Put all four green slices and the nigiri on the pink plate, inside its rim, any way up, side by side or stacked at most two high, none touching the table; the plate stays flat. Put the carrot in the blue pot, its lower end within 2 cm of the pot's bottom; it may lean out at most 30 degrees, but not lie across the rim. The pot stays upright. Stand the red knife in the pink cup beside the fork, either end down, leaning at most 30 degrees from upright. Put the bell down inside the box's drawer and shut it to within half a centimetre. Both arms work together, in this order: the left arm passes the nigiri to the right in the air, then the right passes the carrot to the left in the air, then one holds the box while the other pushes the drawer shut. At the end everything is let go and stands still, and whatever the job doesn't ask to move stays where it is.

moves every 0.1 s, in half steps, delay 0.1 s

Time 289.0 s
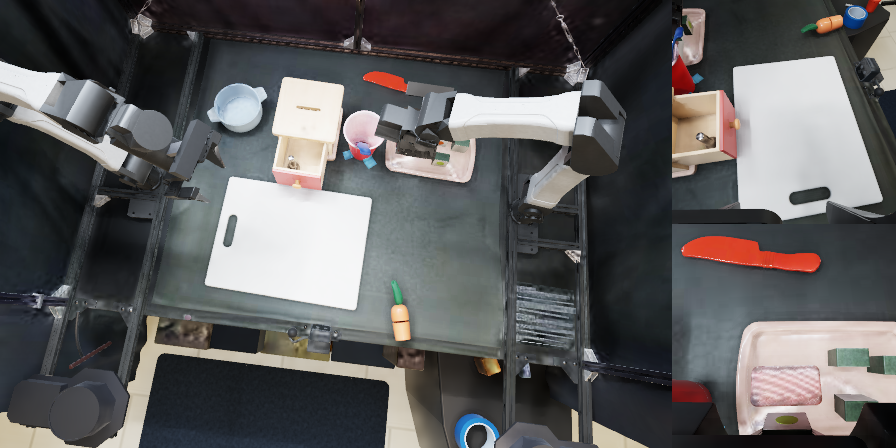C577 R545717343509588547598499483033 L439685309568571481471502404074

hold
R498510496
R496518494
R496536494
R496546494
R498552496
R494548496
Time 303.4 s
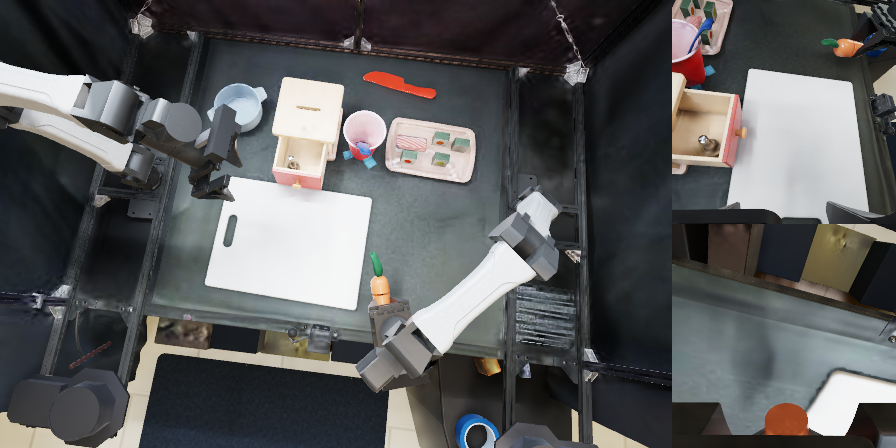C577 R524717259493597525401497484030 L450687310569571485493487401074

R437466586541490514490 L546478493477480491500
R439466584541490514490 L546478493480480493500
R436466582541490514490 L548478493480480493500
R435466582541490514490 L548478493480480493500
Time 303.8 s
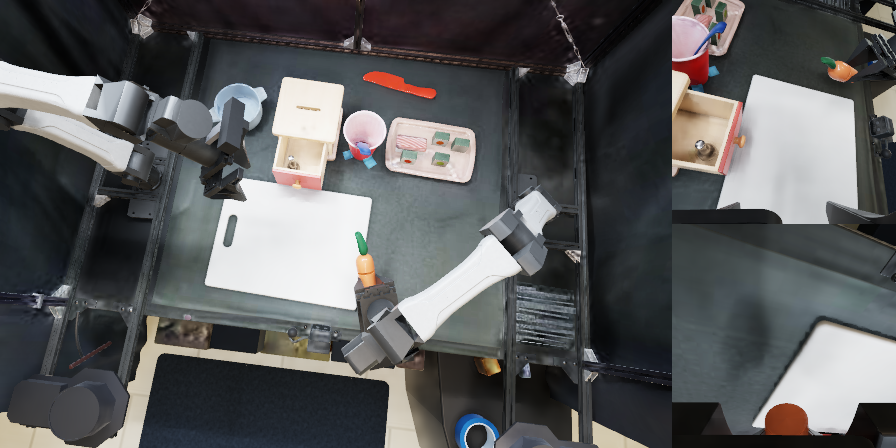C577 R515714270486590541402494479029 L455686310570570486502479402074

R434468580539490514490 L548480495479480491500
R434468580539490514490 L546482497479480491500
R432468578539488514490 L548482497479480491500
R434472576541488514490 L548484495480480493500
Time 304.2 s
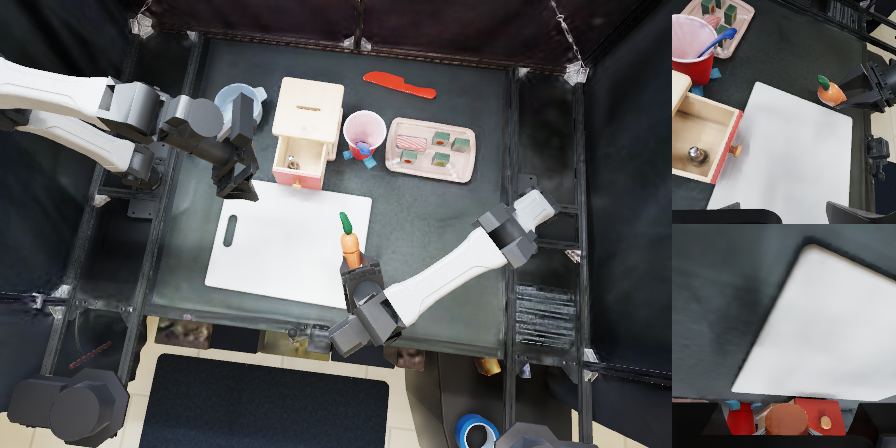C577 R507710282479581555404493474029 L461686309572568488511472405074

R434476578541488514490 L548486495480480493500
R436480578543490512490 L548484495480480493500
R438480574539490512490 L546482497481480491500
R451482553531492510490 L538482498485484491500
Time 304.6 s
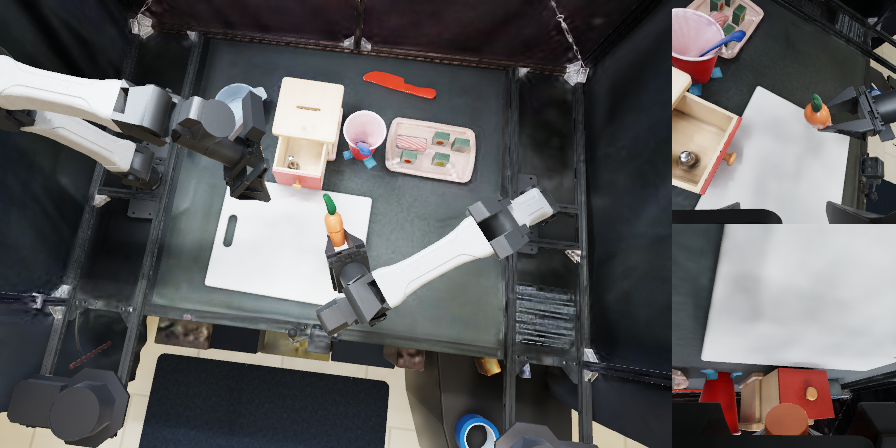C577 R498707293472569567405492469029 L466687309573568489520464409074

R458484542527492509490 L538484498490488493500
R462482534523492509490 L536488500492492492500
R464486532523494509490 L538492500494494494500
R470486532520496507490 L534492500496494494500
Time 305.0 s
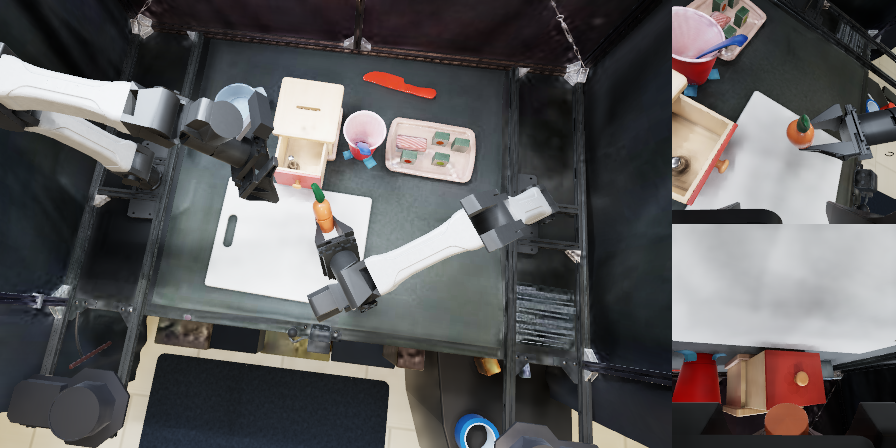C577 R492706300467560573407493464029 L469687308574567489523460411074

R474484530516498507490 L530490500496496492500
R477488525514498505490 L528488500496496492500
R481492521514498505490 L526486501496496492500
R483492521512498503490 L526490499498496494500
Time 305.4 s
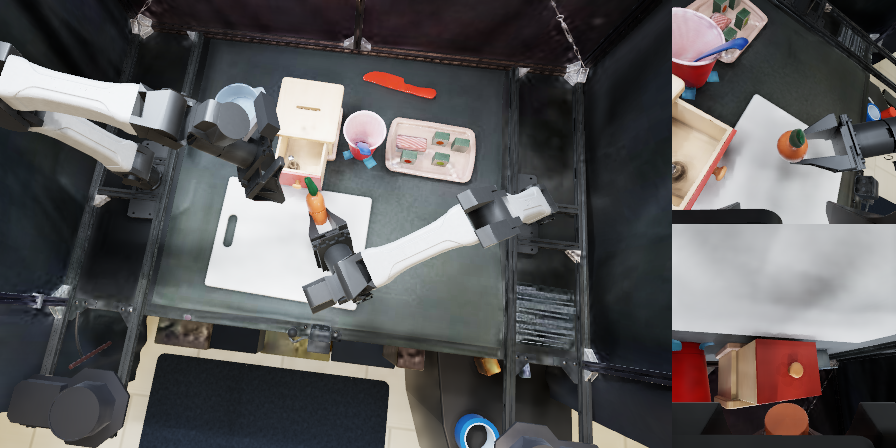C577 R489704303465554576408492462029 L472688308574566490524459412074

R485492521512498503490 L524492499498496494500
R485490519510498503490 L524490499498496494500
R489490515508500504490 L520486499498498494500
R493488510506500504490 L518486499498498494500
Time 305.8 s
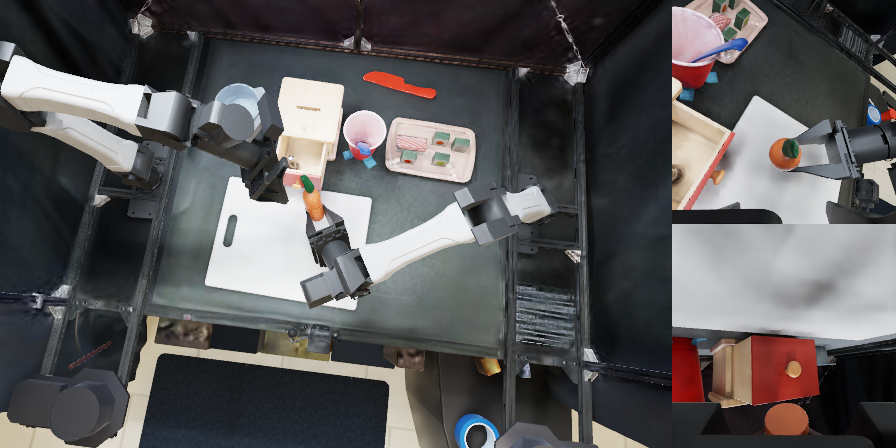C577 R487705306463551578408494461029 L473689308574567490525459412074

R494488508506500504490 L516486499498498494500
R496490506504502504490 L516484499498498494500
R498490508 L514486499498498494500
R498490508 L512486499
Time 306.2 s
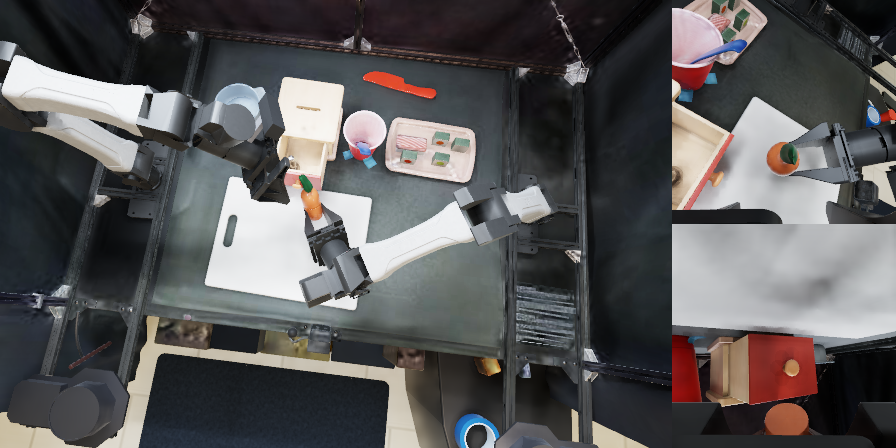C577 R486705306463550578408494460029 L474689308574566490525459412074

R498490506 L508492502
R498492506 L504496502
R498494502
R498496500
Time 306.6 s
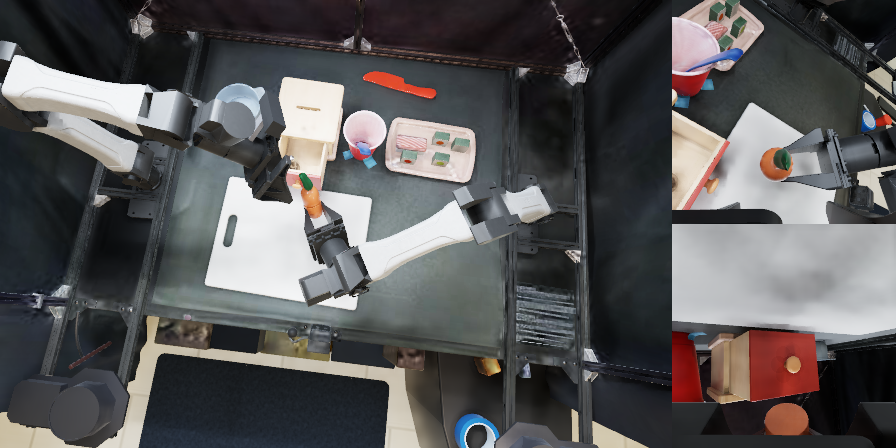C577 R486704307463549579408494461029 L475687308576564490524457413074

R498496498
hold
hold
hold
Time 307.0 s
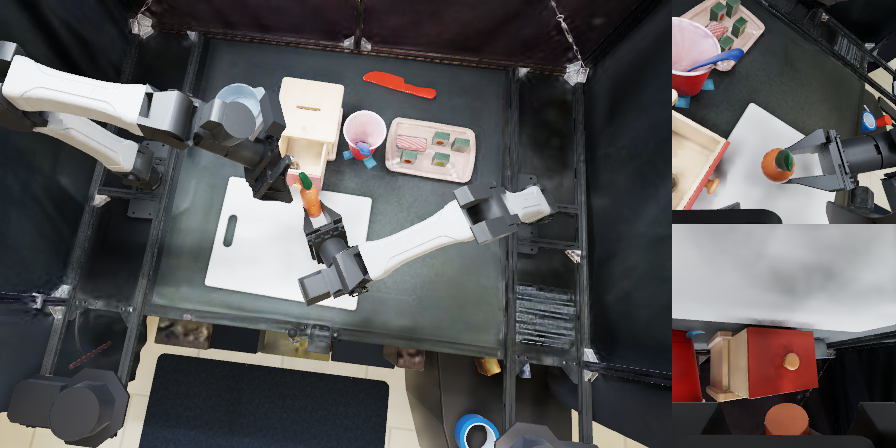C577 R486703307463549579408493461029 L476687308576564490524457413074

R502504500
R502504500
R500504500
R500504498
R500504500
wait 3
L512518497500498498500
L526536497500498494500
